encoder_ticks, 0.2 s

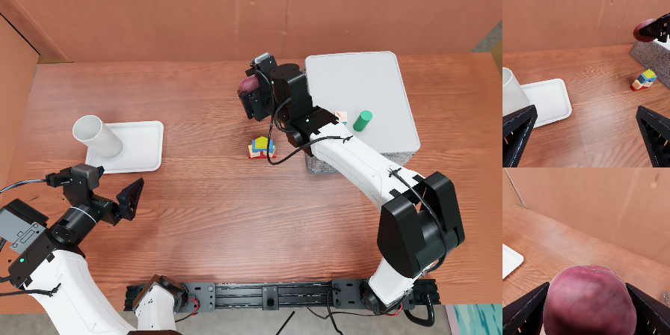R joints 30 111 83 -1 -3 0, 496 36 206, 74 48 -47, 53 -85 -2, 74. L joints 53 61 45 -41 62 49, 257 339 226, 85 -34 -39, -33 -94 8, 100. Camera 68 37 784, 35 2 -94, -2 -100 -3
2392,3311,2997,2039,2009,2044,74,2646,2741,2556,1584,2755,2607,100

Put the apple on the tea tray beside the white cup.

2435,3349,2969,2070,2038,2063,69,2666,2751,2636,1386,2829,2808,100
